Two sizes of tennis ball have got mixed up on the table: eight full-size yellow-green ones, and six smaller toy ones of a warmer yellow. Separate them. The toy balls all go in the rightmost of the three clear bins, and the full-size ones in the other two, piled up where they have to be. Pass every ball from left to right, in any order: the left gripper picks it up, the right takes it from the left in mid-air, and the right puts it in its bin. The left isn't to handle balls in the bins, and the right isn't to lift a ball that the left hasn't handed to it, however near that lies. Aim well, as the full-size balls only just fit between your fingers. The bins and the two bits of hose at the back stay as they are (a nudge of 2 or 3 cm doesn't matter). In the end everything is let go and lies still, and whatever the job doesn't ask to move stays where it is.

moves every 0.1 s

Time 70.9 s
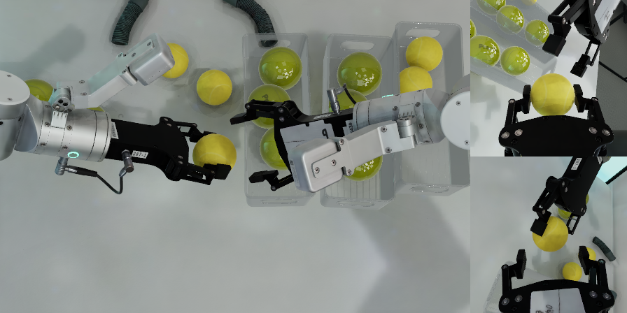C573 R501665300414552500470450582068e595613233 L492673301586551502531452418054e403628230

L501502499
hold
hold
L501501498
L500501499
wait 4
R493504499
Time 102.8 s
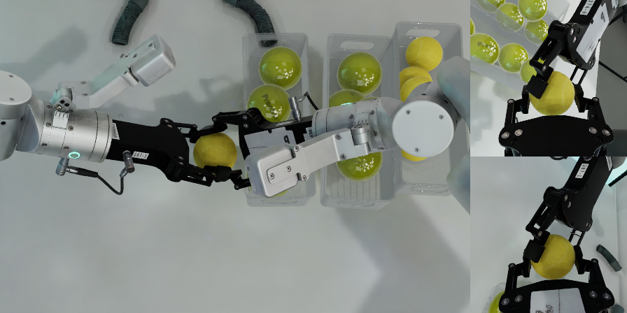C573 R491671300414552500470451582054e590623235 L492674301586551501530451418061e403631229

R507501502 L494496499500500500514
R514498506 L486493500
R533495512501505496490 L469484498
R549492517501510492490 L456478495
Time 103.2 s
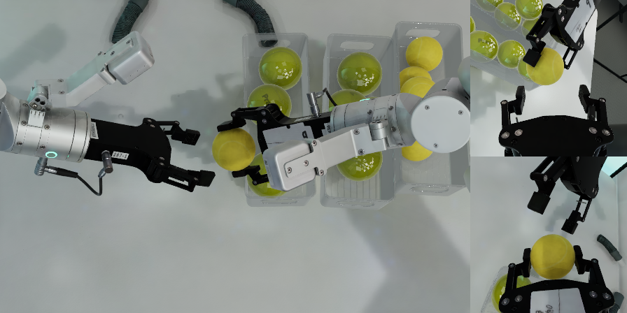C573 R500671303417555504472452583054e593622233 L485669300586550500529450418070e400629227

R562493517502511490490 L447477491
R567496515503511489490 L448479487
R571500514502511489490e528495478 L462486489
R570501513502511490490e524498479 L476492493
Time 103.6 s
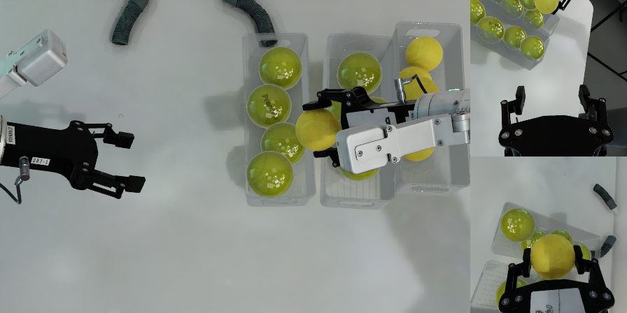C573 R523671308427567516476453585054e603617227 L468661296586551502530451418070e391624220

R568503514502511492490 L490498495
R569506513502511491490 L495501499
R570509514502511490490
R571512513501511490490 Le498492500
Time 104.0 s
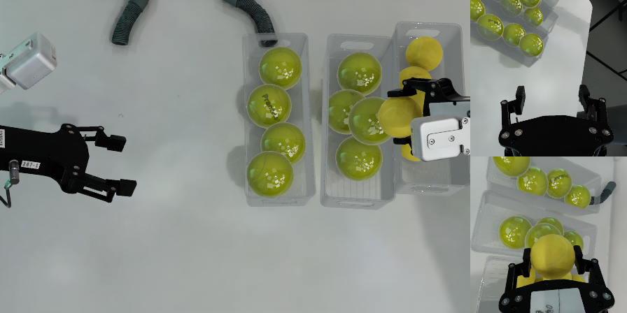C573 R554675314441576529484454587054e611616219 L466661294586550501530451418070e390623218

R561521511501510491490 Le498491500
R552528509502509492490 L497502501
R529528504501506495490
R514523500499503497490
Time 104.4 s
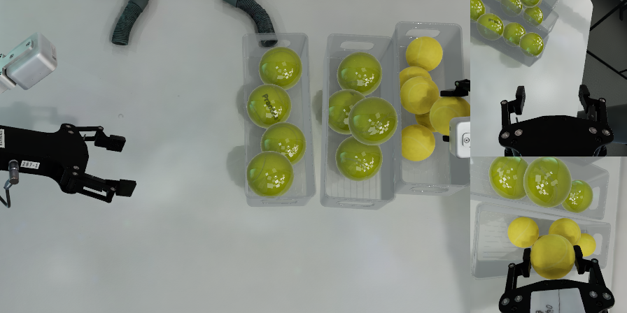C573 R570684318452580537489453588054e613617217 L466661295586551501530451418070e389622219

R504512499
R501504499e500506499
Re501505498
hold
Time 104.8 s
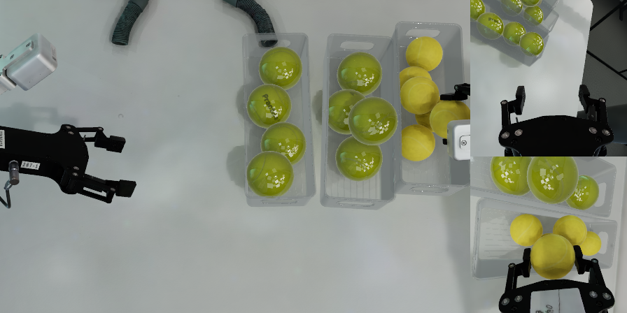C573 R571686318453581536488454588054e612619217 L466661295586551501530451418070e389621219

hold
hold
R500506501
R501512501
R500516501
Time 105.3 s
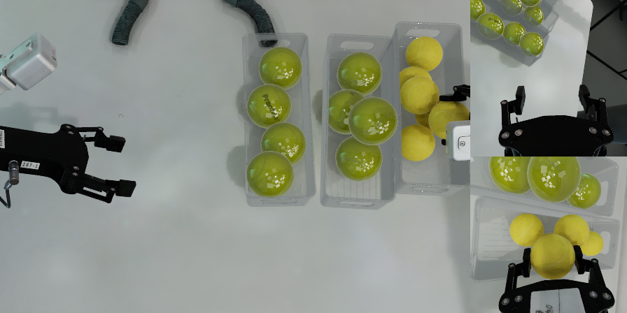C573 R571689318453580537489454588054e612620217 L466661295586551501530451418070e389621219

R500518500
R500513500
R500509499
R499503500500500500514
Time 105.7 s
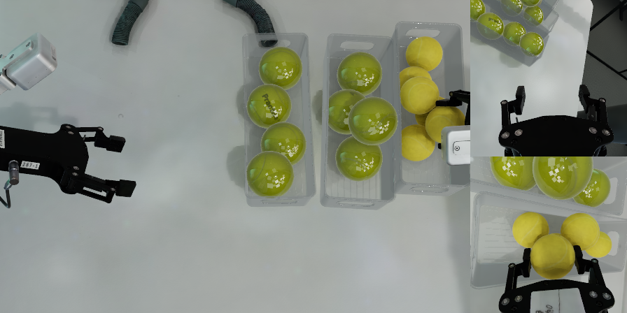C573 R571693318453580536489454588054e611621218 L466661295586551501530451418070e389621219

R499502500500500500509
R502495498500500500506
R504490496
R511474491501499501507
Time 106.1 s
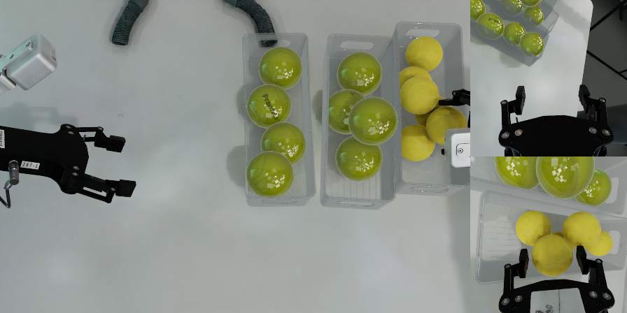C573 R572691316453581535488454588063e613620216 L466661295586551501530451418070e389621219

R515461487501499502507
R507456474500496505505
R495457462500493507500
R483466453500492508500
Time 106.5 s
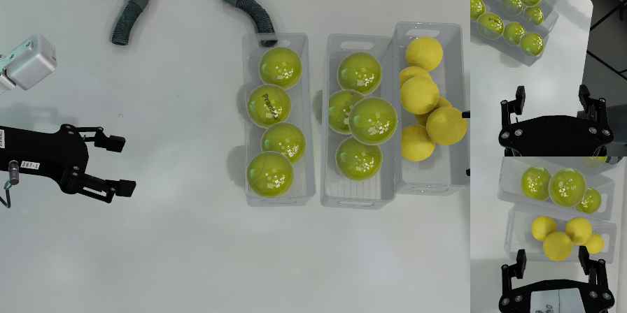C573 R573676304445577531486454588068e620616206 L466661295586551501530451418070e389621219

R475473450500491508500
R475481451499492507500
R480483457500494506500
R488489469500496503500
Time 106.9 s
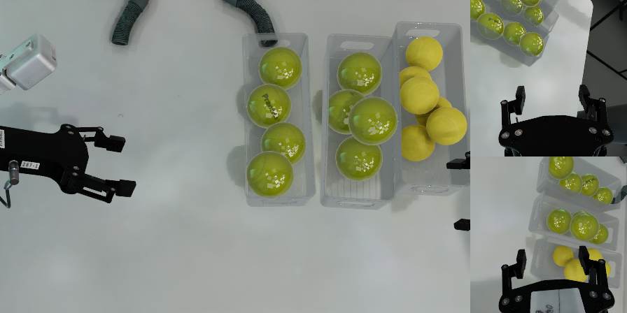C573 R564668285435572524482454587068e625614194 L466661295586551501530451418070e389621219

R494494480
R497496491
R499497498
R500497501
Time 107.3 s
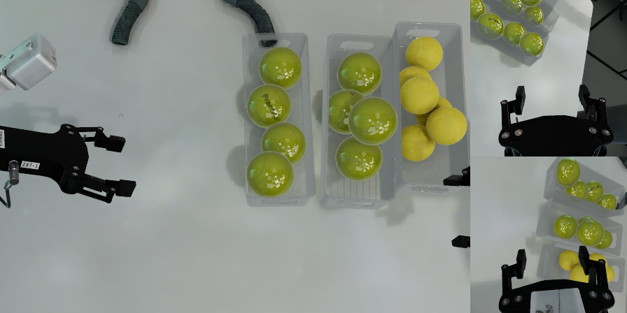C573 R563668282435572523481454587068e626613190 L466661295586551501530451418070e389621219

R500498501
R500498501
R500498501
hold
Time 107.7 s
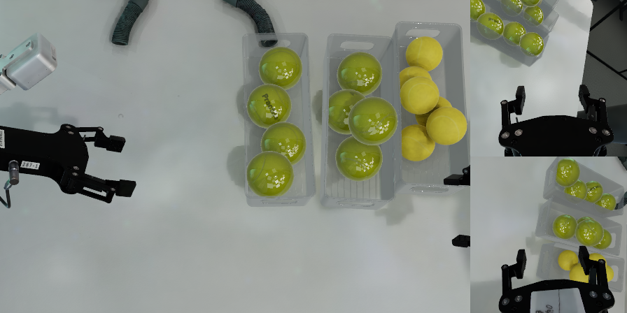C573 R563667282435572524481454587068e626613190 L466661295586551501530451418070e389621219

hold
hold
hold
hold
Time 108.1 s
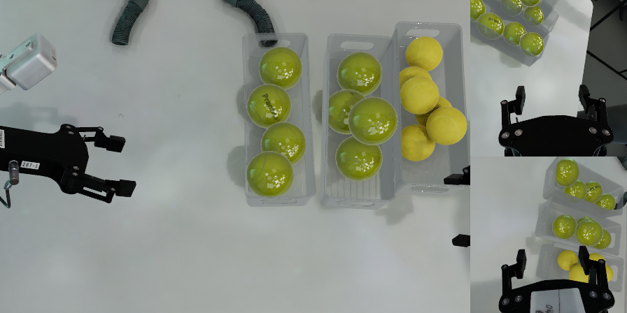C573 R563667282435572524481454587068e626613190 L466661295586551501530451418070e389621219

hold
hold
hold
hold
